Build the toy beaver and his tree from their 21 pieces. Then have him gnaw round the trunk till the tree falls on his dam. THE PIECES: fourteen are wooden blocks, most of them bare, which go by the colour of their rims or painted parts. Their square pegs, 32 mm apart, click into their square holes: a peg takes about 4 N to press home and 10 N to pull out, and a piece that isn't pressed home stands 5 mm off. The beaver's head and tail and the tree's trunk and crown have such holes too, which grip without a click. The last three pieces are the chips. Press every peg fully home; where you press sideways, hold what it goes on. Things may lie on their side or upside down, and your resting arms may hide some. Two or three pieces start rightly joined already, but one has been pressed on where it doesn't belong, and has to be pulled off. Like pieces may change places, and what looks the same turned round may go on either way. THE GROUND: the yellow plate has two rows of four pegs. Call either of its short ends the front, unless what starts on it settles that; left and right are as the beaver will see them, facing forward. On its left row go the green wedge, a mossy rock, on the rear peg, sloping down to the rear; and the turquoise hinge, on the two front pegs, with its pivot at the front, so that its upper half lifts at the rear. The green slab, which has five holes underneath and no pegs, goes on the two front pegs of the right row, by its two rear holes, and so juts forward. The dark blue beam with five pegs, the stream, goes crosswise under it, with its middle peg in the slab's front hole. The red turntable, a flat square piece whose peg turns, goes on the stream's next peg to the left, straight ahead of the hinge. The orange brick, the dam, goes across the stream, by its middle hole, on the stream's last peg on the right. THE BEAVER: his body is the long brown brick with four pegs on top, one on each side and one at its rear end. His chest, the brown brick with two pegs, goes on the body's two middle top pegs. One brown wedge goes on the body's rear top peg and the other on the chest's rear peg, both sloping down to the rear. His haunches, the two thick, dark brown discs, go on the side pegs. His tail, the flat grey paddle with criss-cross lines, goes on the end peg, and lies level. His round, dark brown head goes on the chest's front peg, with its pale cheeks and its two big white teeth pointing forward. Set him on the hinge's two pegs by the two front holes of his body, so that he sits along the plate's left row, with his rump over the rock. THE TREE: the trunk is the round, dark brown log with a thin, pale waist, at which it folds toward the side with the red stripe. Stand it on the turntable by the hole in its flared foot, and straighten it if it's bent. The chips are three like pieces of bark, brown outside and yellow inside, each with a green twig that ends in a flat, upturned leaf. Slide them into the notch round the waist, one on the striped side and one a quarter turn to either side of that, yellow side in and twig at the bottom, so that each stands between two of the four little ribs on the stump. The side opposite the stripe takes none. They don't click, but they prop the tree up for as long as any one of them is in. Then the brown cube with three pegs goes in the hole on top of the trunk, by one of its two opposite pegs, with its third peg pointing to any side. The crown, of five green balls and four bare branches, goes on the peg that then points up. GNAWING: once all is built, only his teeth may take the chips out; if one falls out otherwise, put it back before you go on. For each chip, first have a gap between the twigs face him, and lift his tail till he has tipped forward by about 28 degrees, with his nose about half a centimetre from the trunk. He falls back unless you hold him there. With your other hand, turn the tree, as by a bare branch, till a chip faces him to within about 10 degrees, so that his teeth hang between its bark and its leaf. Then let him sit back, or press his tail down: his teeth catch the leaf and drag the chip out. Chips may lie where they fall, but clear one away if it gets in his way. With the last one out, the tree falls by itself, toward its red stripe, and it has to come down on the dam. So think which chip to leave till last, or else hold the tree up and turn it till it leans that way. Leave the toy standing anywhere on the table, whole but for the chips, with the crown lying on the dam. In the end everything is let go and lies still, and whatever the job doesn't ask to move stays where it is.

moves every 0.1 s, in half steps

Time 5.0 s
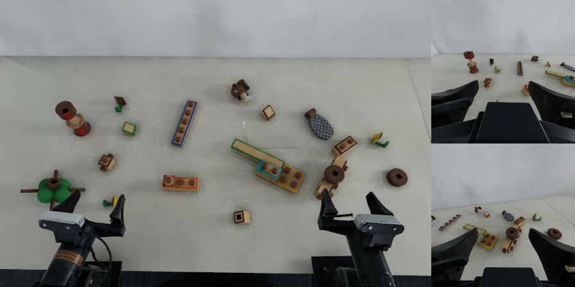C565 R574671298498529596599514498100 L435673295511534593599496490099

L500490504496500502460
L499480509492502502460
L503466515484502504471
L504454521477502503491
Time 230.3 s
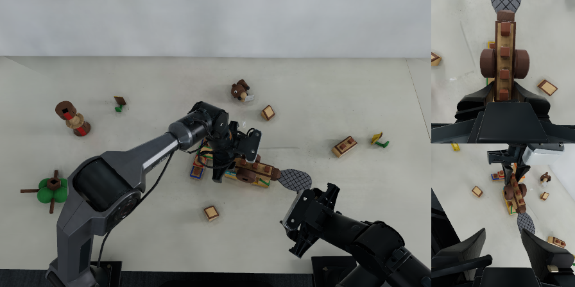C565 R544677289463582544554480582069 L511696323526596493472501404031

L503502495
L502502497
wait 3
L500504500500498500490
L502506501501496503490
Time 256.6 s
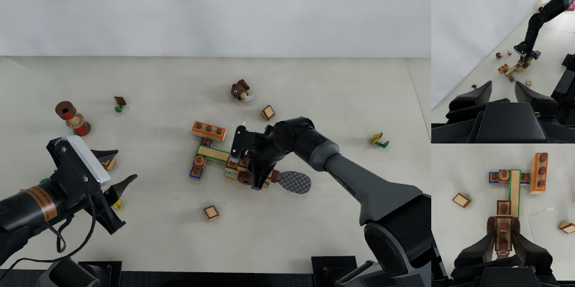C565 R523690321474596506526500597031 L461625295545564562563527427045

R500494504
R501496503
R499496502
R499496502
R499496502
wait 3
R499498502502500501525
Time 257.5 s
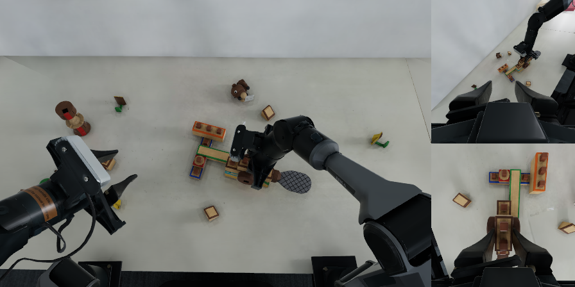C565 R523690321474596506526501597033 L461625295545564562563527427045

R499500502502500501525
R504484500502500501521
R508468498
R515438490502496501500
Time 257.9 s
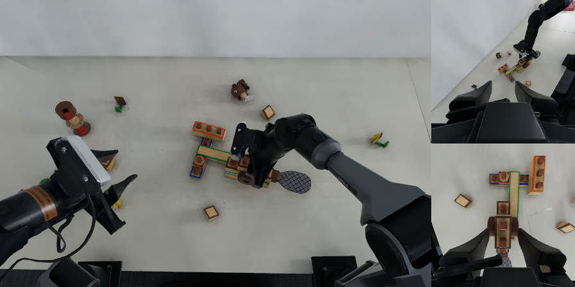C565 R523687321473596506525501597055 L461625295545564562563527427045

R518414485503492499500
R480438454504458498500
R442470425505426496500
R412524403503406495500
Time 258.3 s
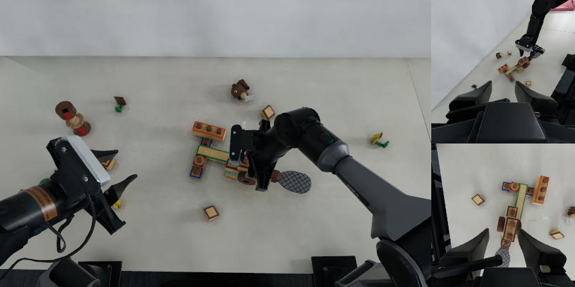C565 R518677314473596502502499600055 L461625295545564562563527427045

R400556396502402497500
R409582406499416497500
R422598416499430497500
R443598439498454499500
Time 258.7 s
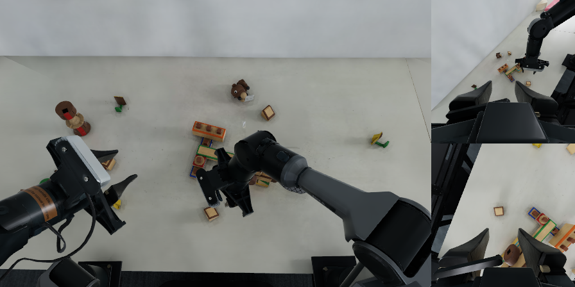C565 R503688299476596489457499590055 L461625295545564562563527427045

R459592455500470500500
R475572472500484500500
R487558483500492500500
R494538490
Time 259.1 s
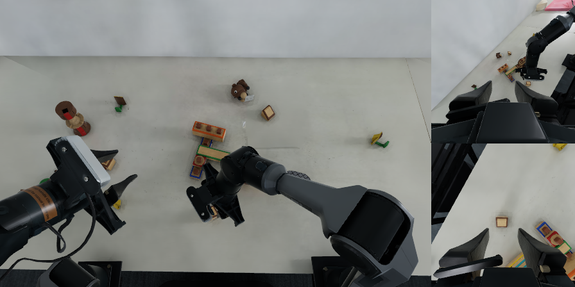C565 R499698296476596487449499586055 L461625295545564562563527427045

R501524491
R502516492
R504516493
R505516491
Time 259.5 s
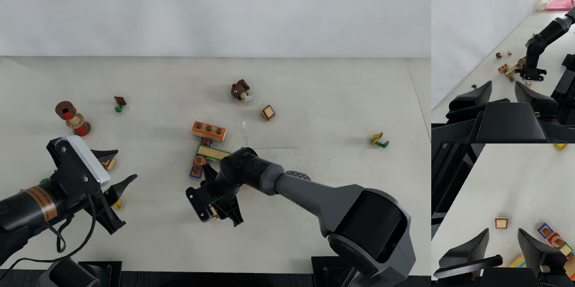C565 R498699296476596487449499586055 L461625295545564562563527427045

R505514491
R504512493
R502508497
R501504498
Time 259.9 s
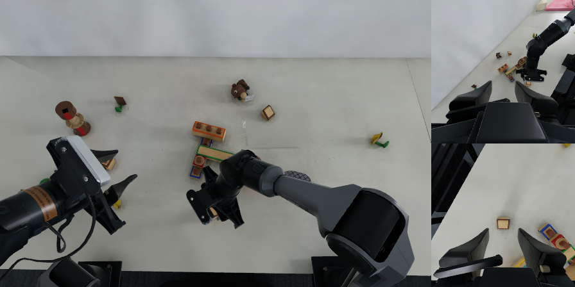C565 R499701295477596486448500585055 L461625295545564562563527427045

hold
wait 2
R497510498
R495522497501502498500
R493534496
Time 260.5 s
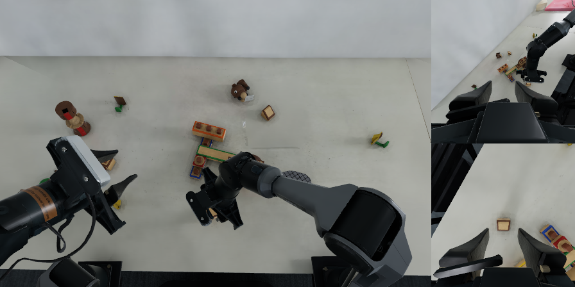C565 R498703294477596486448500585055 L461625295545564562563527427045

R491540495
R491538495
R490534497
R492526498
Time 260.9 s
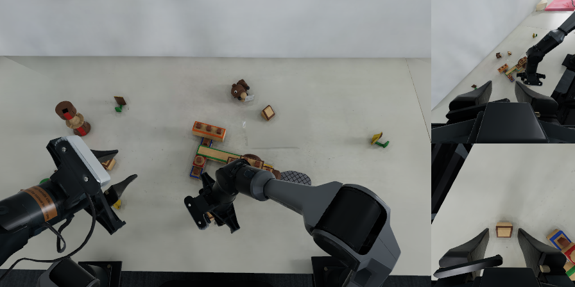C565 R497709293478597487449500586055 L461625295545564562563527427045

R494520499
R497510501
R499504502
hold
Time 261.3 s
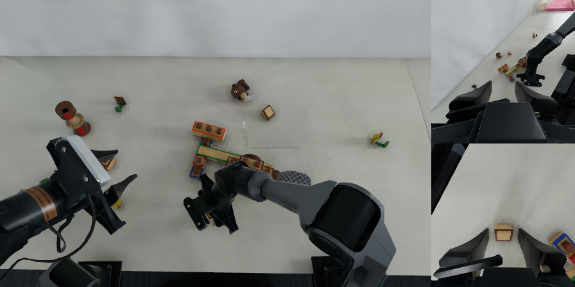C565 R496711293478597487449500586055 L461625295545564562563527427045

hold
R500500500500500500460
R500500500500500500460
R500500500500500500460
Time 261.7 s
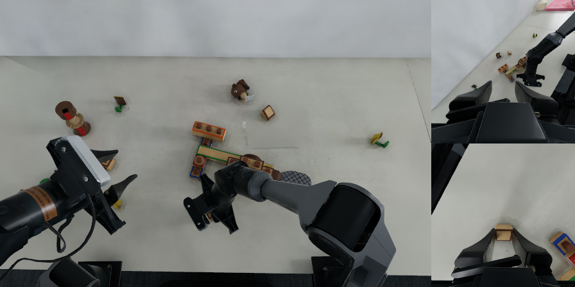C565 R496711293478597487449500586031 L461625295545564562563527427045

R500500500500500500470
R500500500500500500470
R500500500500500500470
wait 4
R500482500
R500464500
R508428507500504500490
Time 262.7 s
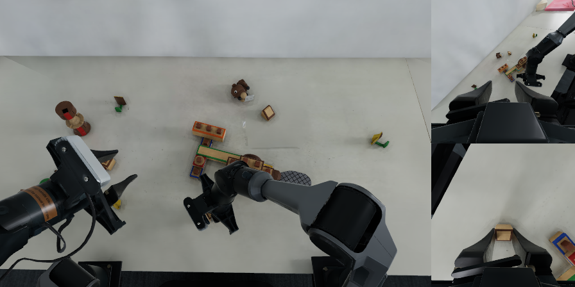C565 R497709293478597486449500586031 L461625295545564562563527427045

R513396517502508501490
R534370538505522503490
R557362561508538502490
R583368576508554502490
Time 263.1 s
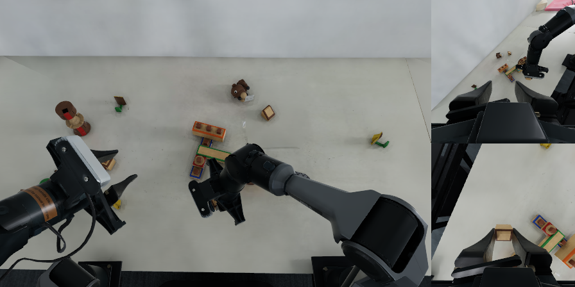C565 R502691299475596492461497592031 L461625295545564562563527427045

R601376581507562504490
R621394579505572503490
R633408577504576505490
R633456562499576502490
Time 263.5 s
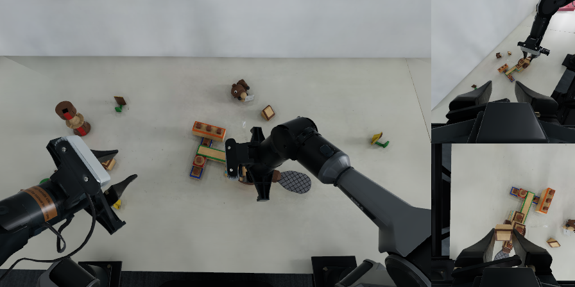C565 R520675312471596506500494600031 L461625295545564562563527427045

R632498548493572500490
R591544522488546497490
R550566510488524497490
R516558509496510500490
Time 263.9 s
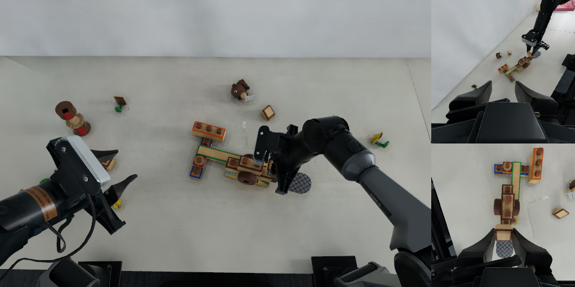C565 R535680316475597506524500597031 L461625295545564562563527427045

R503550511
R503526511
R504510509
R503500506
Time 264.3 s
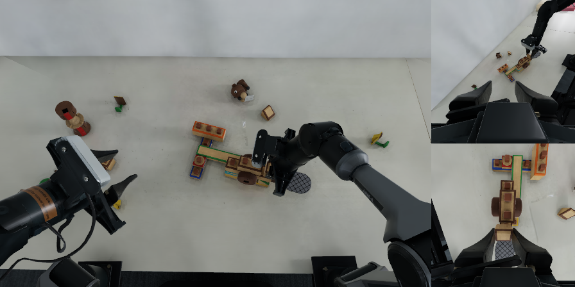C565 R535686316475597506525501597031 L461625295545564562563527427045

R504500505
R504500505
R504500505
R502500504
hold
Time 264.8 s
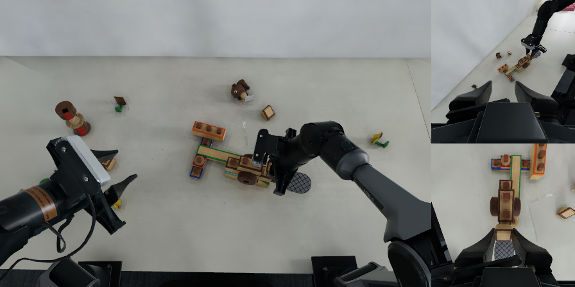C565 R535686317475597506526501597031 L461625295545564562563527427045

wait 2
R497502501
R496504502
R494506503500498500490
R491506504
R492504502
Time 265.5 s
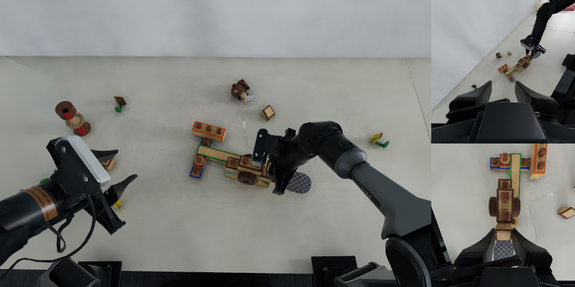C565 R535687317475597506526501597031 L461625295545564562563527427045

R492502502
R494500503
R495500501
R495498501
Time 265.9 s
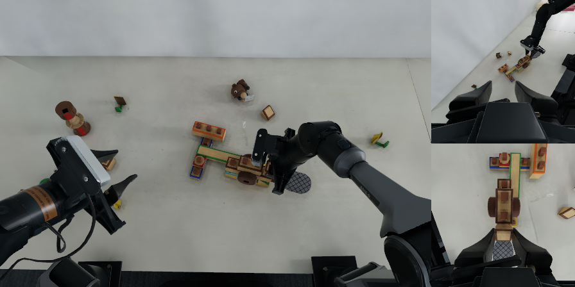C565 R535688317475597506526501597031 L461625295545564562563527427045

R495498501
R494498499
R493496500
R495498501
R497498501
R497498501
R499496502
R499498502
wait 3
R499498502
R496498502
R496498502
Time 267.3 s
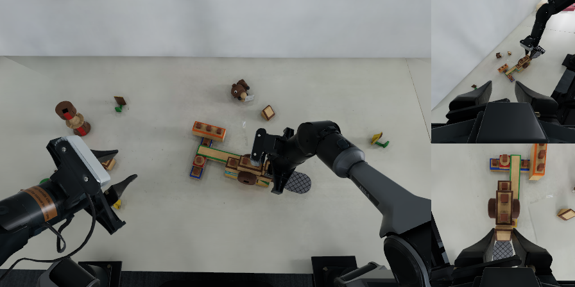C565 R534688318474596506525500597031 L461625295545564562563527427045

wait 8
R501500498
hold
hold
hold
hold
R501502498
hold
hold
R501504498
R501504498
R501506498
R501508498
R501510498
R501510498
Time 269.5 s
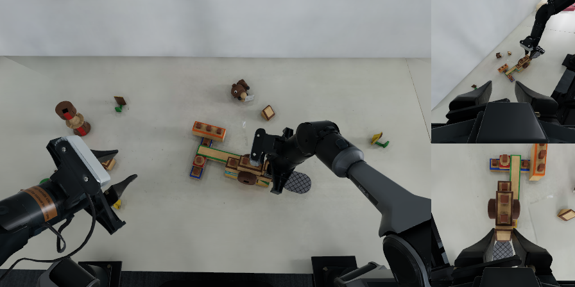C565 R534688318475597506525501597031 L461625295545564562563527427045

R500512500
R500512500
R499514497498500499490
R501512498
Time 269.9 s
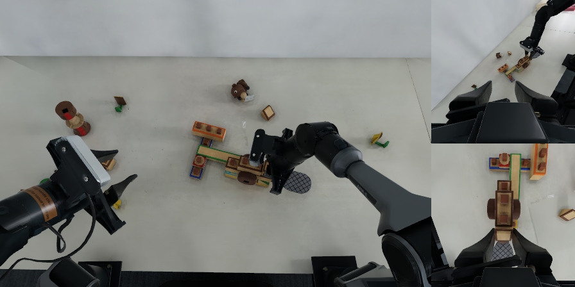C565 R534689318475597506526501597031 L461625295545564562563527427045

R501508498
R501506498
R501506498
R501504498
R501504498
R501504498
R501504498
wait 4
R504506493498500499490
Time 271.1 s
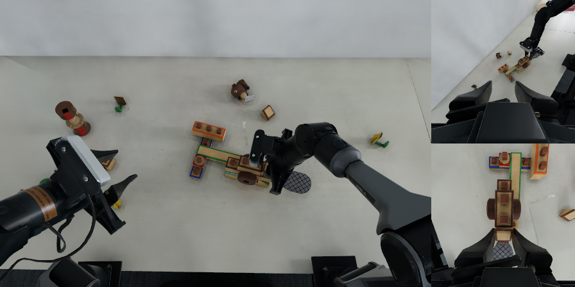C565 R534690318475597506526501597031 L461625295545564562563527427045

R504512489495500497490
R505516487495500497490
R506518485493500496490
R509520484497500498490
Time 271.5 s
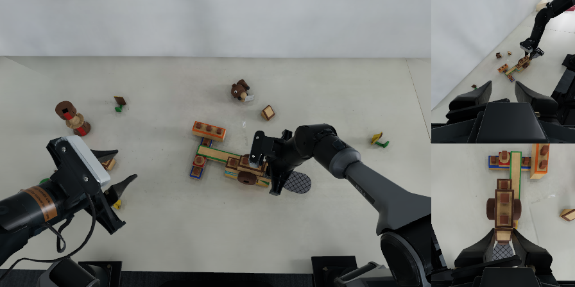C565 R534691318475597507526500597031 L461625295545564562563527427045

R512520484500500500490
R510516487495500501490
R509514489489500503490
R508516486483498497490
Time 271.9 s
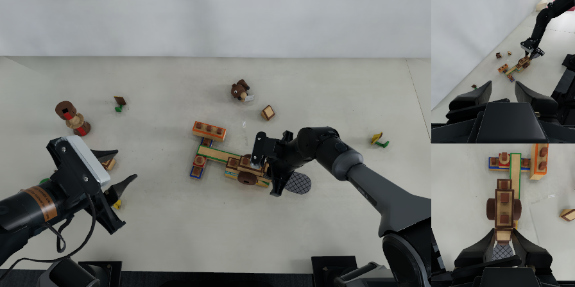C565 R534691318473596507526500597031 L461625295545564562563527427045

R504518486482498492490
R504518486487498486490
R505518487493500484490
R506518485500500488490
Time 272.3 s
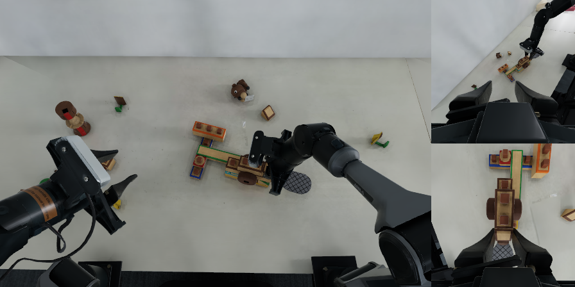C565 R534691318476597506526501597031 L461625295545564562563527427045

R506518485503500495490
R508518486498500499490
R507514492493500500490
R509516489491500499490
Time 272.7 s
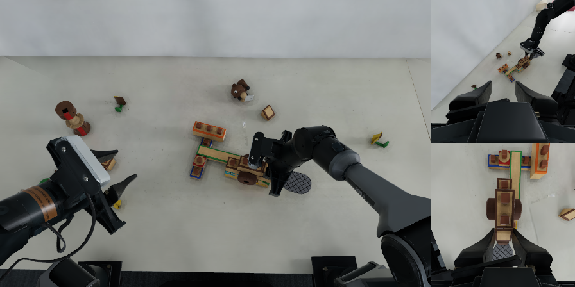C565 R534691318476597508526499597031 L461625295545564562563527427045

R507516488489500498490
R503508495494500499490
R500502500497500501490
R500498504
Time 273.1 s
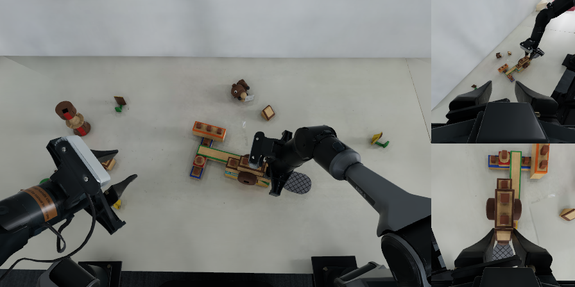C565 R534691318475597507526499597031 L461625295545564562563527427045

R500496504
hold
R499498502
R498498503
R500496504
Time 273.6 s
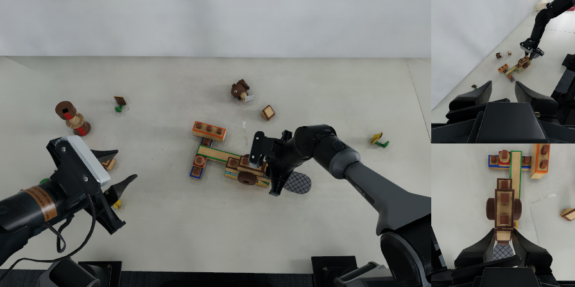C565 R534691318475597506526500597031 L461625295545564562563527427045

R500498504
R499498502
R499498502
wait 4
R499500502502500501526
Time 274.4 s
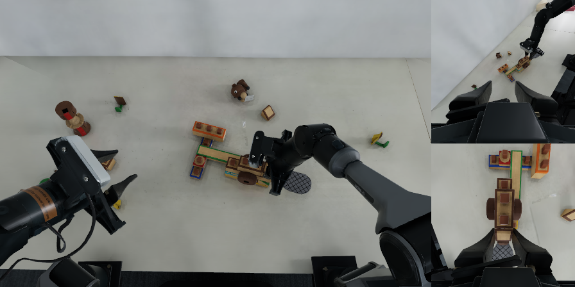C565 R534691318475597506526501597033 L461625295545564562563527427045

R499500502502500501526
R504482500500500500521
R510460499
R516434521504506505500
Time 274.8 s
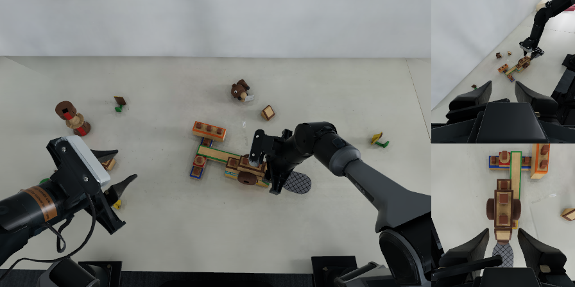C565 R534689318475597505527502596055 L461625295545564562563527427045

R522416538507512508500
R521442593512528516500
R515474634515542522500
R518514661516550525500
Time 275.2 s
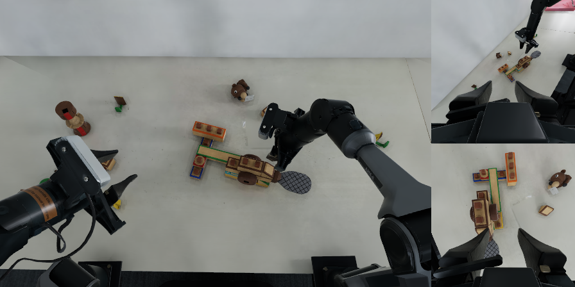C565 R537682333468594513541501591055 L461625295545564562563527427045

R524538671517552523500
R533552662518550522500
R539558652518546517500
R536556622516538512500
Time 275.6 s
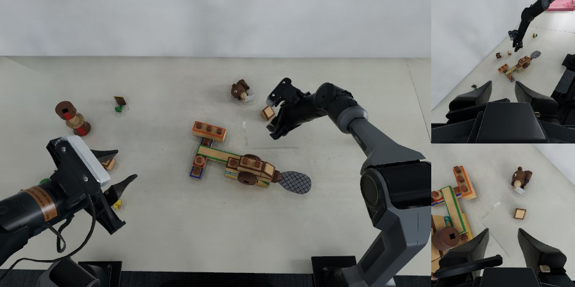C565 R542694358464589528565502576055 L461625295545564562563527427045

R525554600514528508500
R508540567510516503500
R494528543508506502500
R493510524507502500500
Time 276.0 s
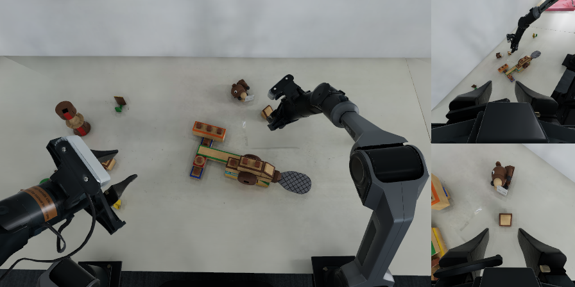C565 R544703367465587533572503569055 L461625295545564562563527427045

R494496515507500500500
R494488510507498500500
R494486510507498500500
R495486509507498500500
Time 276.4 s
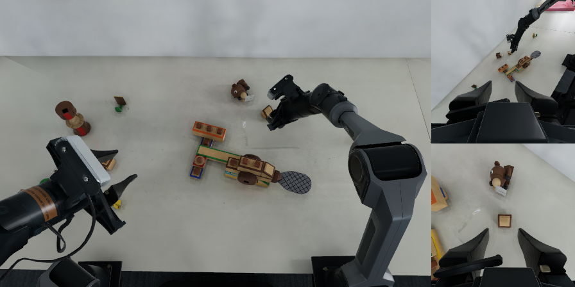C565 R544704368464587534572503569055 L461625295545564562563527427045

R495488509505498499500
R496488507
R497490505
R499494502
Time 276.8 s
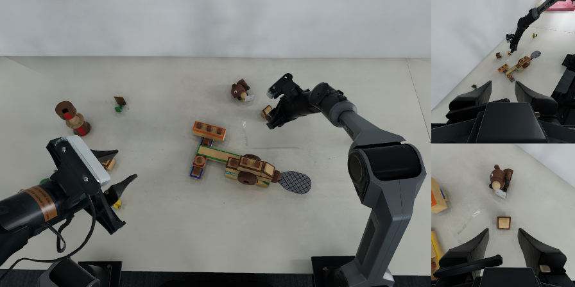C565 R543703369464587535572501569055 L461625295545564562563527427045

R502496501
R502496501
R500496500
hold
hold
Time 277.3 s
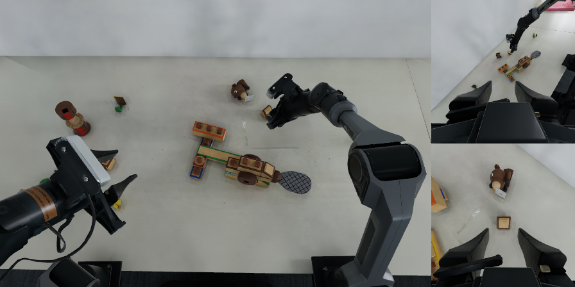C565 R543703369465587535572501570055 L461625295545564562563527427045

hold
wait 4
R497510505
R492518509502502501500
R488530514
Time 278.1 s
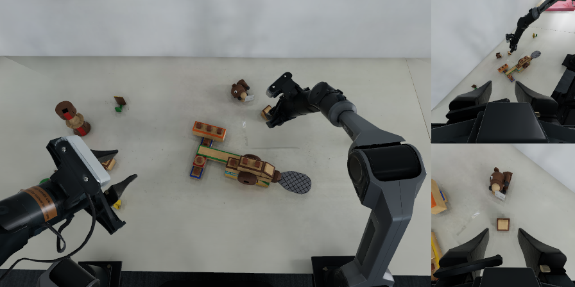C565 R543702370465586537572500569055 L461625295545564562563527427045

R485544514
R486546513
R487544511
R491536508
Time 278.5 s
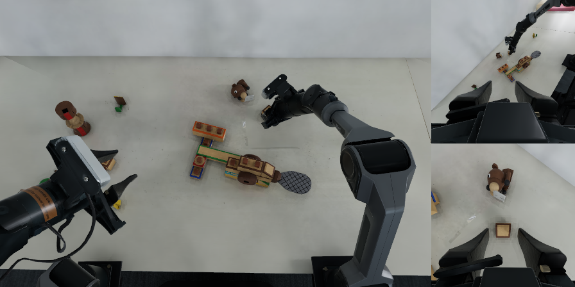C565 R541708372465586537572500569055 L461625295545564562563527427045

R492530507
R495522504
R497518501
R498516499
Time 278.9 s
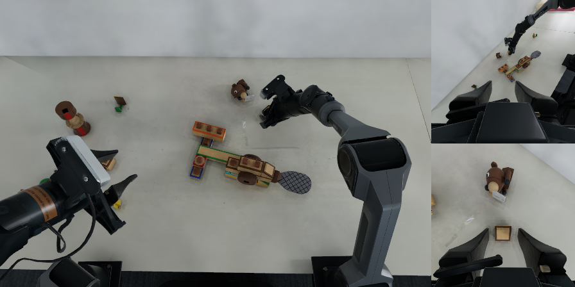C565 R540709373465586538572499569055 L461625295545564562563527427045

R498514499
R499514497
R499514497
R499514497
R501508498
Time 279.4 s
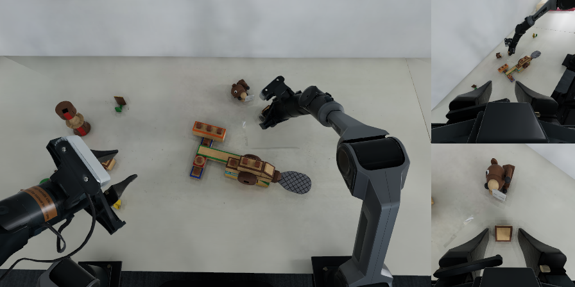C565 R540711373465586537572500569055 L461625295545564562563527427045

hold
hold
R500500500500500500460
R500500500500500500460
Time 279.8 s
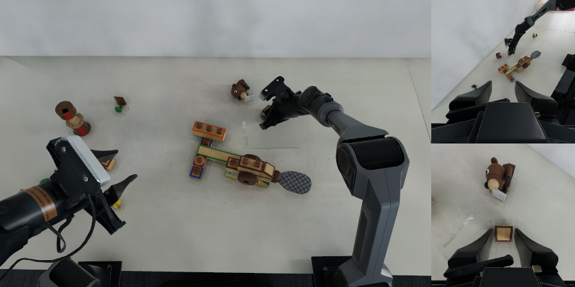C565 R540711373465586537572500569036 L461625295545564562563527427045

R500500500500500500460
R500500500500500500470
R500500500500500500470
R500500500500500500470
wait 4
R500482500
R500464500
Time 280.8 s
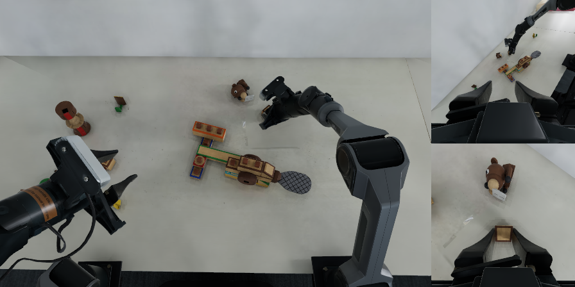C565 R540711373465586537573500569031 L461625295545564562563527427045

R495430485500496500490
R490398469500490500490
R480376435498478499490
R472372405497470498490
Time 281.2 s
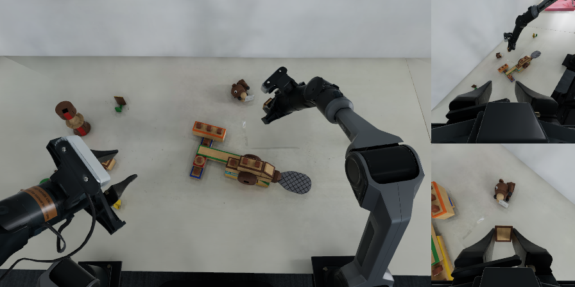C565 R538695369463585537568499573031 L461625295545564562563527427045

R467384373495464497490
R466398354493460496490
R472414341493456496490
R476426334495454497490
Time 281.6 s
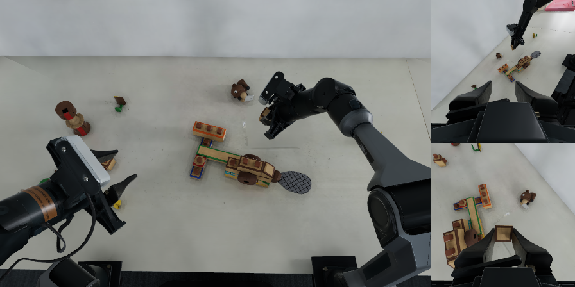C565 R532676348456586527551499586031 L461625295545564562563527427045

R480448334497452498490
R481466337497454498490
R479506372496464500490
R477536408495474501490
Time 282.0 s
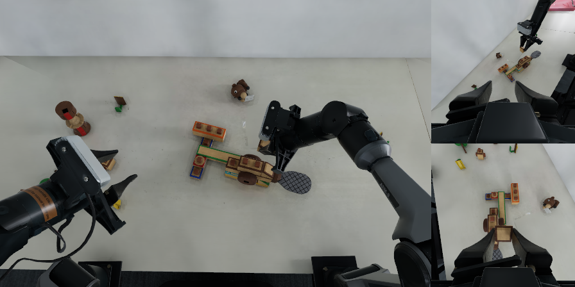C565 R529672325452586515530500595031 L461625295545564562563527427045

R483548446497486501490
R487544474
R494524490
R499510495
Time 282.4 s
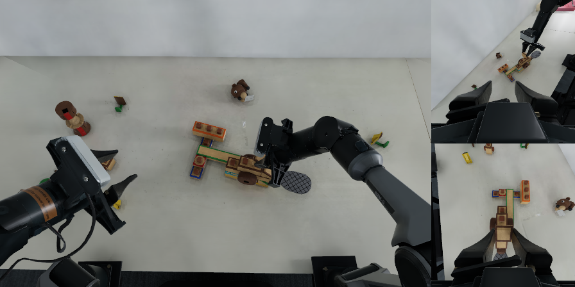C565 R526678321451586514526500597031 L461625295545564562563527427045

R501504494
R501504494
R501504491
R501502494
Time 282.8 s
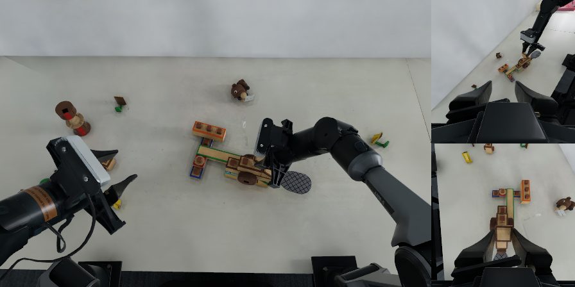C565 R527678320451586513526500597031 L461625295545564562563527427045

R500502496
hold
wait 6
R498502499
R497506498
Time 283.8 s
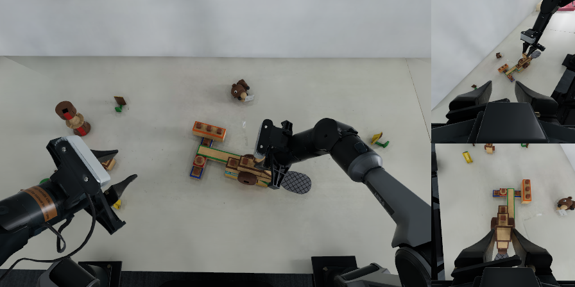C565 R526678320451586513526500597031 L461625295545564562563527427045

R497508498
R498508499
R498504499
hold
